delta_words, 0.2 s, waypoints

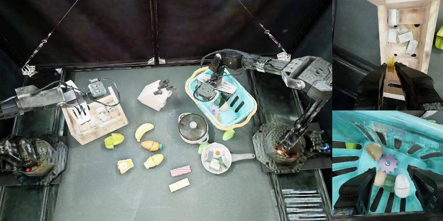R 188 907 451, -5 92 -38, -82 18 54, 58. L -308 837 396, 3 95 31, 47 26 -84, 11. Camera 973, 0 91 42, 100 0 0

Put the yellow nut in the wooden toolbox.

R right 5 near 5 tipnear 1 L left 4 down 47 tipnear 1 ccw 1 tipleft 1 close 11
